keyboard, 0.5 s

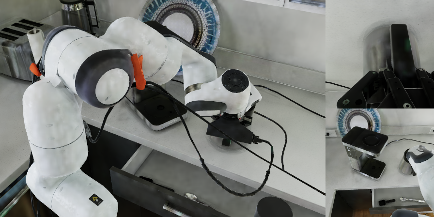R 233 779 876, 14 87 47, -95 -1 31, 30. Camera 909, 0 63 78, 100 0 0

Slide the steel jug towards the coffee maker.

> x30
